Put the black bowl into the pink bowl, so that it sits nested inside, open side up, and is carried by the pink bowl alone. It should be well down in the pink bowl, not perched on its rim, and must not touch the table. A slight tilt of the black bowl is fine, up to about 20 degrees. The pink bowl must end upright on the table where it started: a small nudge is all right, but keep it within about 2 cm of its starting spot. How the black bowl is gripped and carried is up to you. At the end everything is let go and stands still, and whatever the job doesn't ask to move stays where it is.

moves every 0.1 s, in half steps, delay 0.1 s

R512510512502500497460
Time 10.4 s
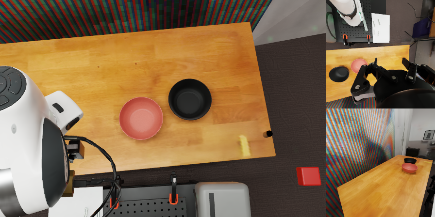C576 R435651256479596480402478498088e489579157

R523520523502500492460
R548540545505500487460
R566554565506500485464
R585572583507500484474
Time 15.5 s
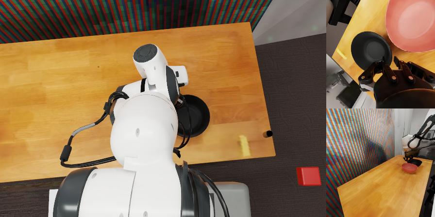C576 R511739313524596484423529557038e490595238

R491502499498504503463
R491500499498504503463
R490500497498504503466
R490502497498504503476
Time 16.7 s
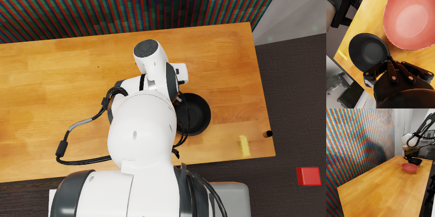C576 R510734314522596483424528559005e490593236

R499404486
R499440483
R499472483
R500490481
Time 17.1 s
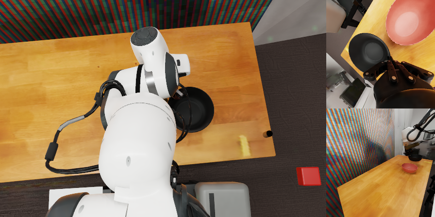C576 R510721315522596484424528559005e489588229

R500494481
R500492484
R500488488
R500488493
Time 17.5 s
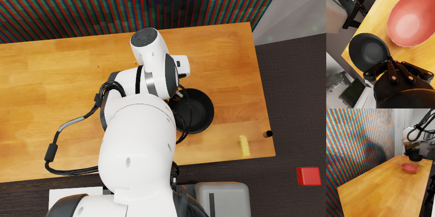C576 R510722313522596482424528558005e489588229

R500490496
R501496498
hold
hold
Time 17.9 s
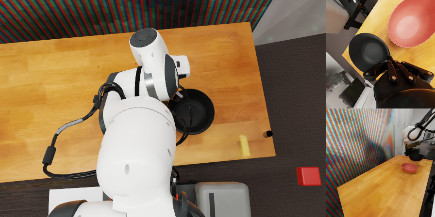C576 R510720312522596483423528558005e489587227

R502504504
R502504504
R500502504
R500502504
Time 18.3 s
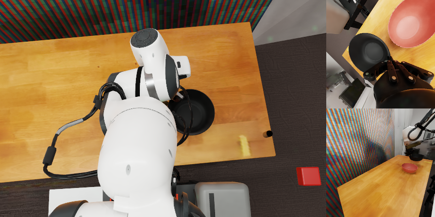C576 R510720312522596483423528558005e489587227

R500502504
R501502505
R502502504
R502502504
R484496504
R465492505502500501495
R432484504503500502495
R403476503505502503495
R379474500507504504495
R365474496509506505495
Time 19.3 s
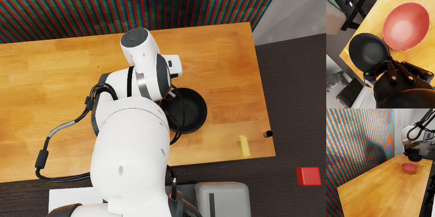C576 R501719313521597484422526557005e488587226

R363484491509506505495
R368492487507506504495
R381510485507506504495
R390524486507506504495
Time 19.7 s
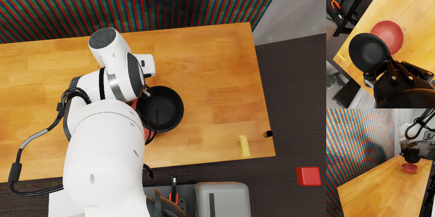C576 R480717314518598488421521557005e483586225

R413544490507506504495
R430562496507506504495
R454574498507506504495
R471578501505506503495
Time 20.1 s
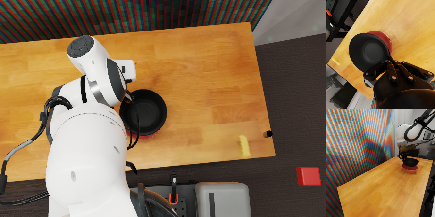C576 R467722313516598490420519558005e480587226

R485570502503506502495
R491560504503506499495
R495546504503506499495
R496534507504504498495
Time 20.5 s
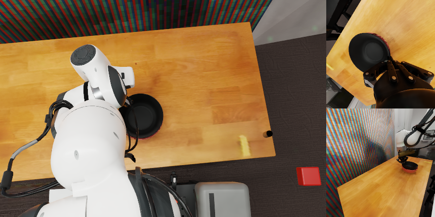C576 R464732312514598490421517558005e479590231

R498522511505504499495
R498514511507504497495
R500508512505504496495
R500508512505504496495
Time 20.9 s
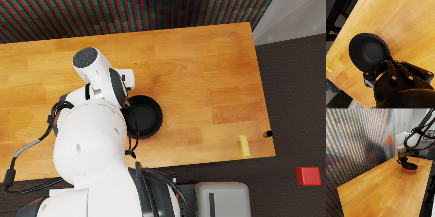C576 R464734311513599489421517559005e479592233

R501508510505504496540
R501508510505504496540
R498496511504502498540
R497484510503500499540
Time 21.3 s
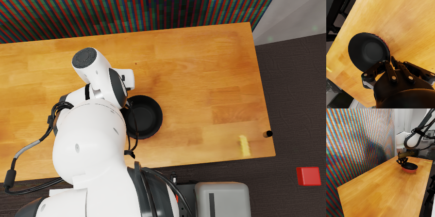C576 R464735312514599490422517560022e478592233

R495454509501500498540
R494428506501500498540
R494392499498500499540
R495364492498500499533
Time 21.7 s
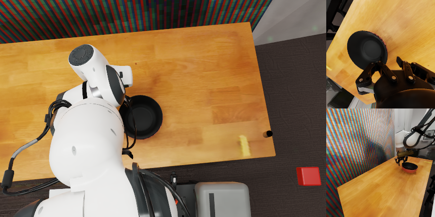C576 R463731315515599493422516560060e478591231

R494360487497500501523
R492368482496500502514
R493410477493498503500
R494450475493498503500
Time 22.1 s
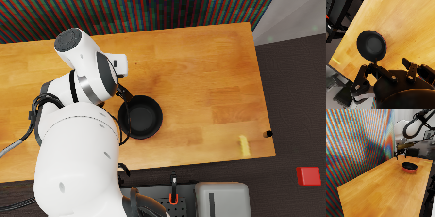C576 R463712317516598494423516561088e479585223

R495480476492498505500
R495496476492498505500
R494498478492498505500
R494498478492496505500
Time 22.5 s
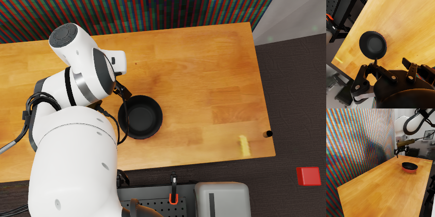C576 R463709316516598494423516562088e479584220

R497496482493498503500
R498496487
R501494491
R502494497
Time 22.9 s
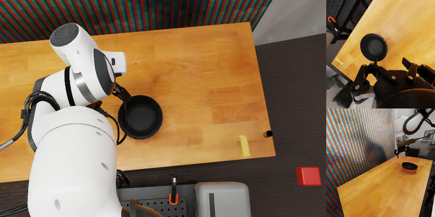C576 R462709314515598491422517560088e479584220

R504494498
R504496498
hold
hold
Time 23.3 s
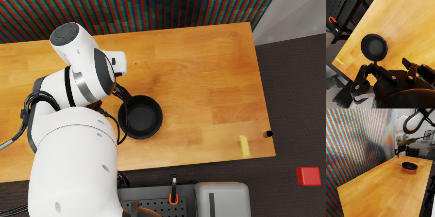C576 R462708314515598491422517560088e479583220

hold
hold
hold
hold
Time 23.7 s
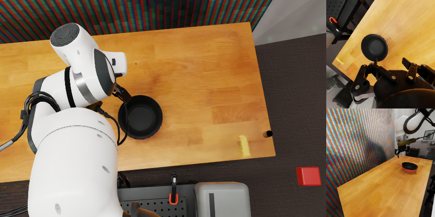C576 R462708314515598491422517560088e480583220

hold
hold
hold
hold
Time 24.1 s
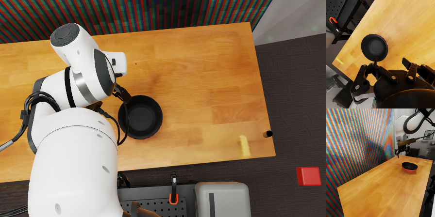C576 R462708314515598491422517560088e480583220

hold
hold
hold
hold
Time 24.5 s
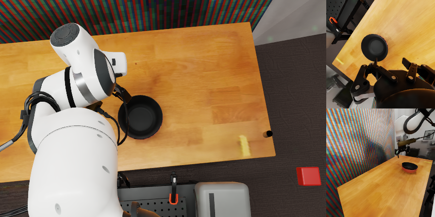C576 R462708314515598491422517560088e480583220

hold
hold
hold
hold
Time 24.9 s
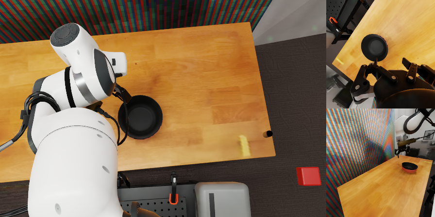C576 R462708314515598491422517560088e480583220

done
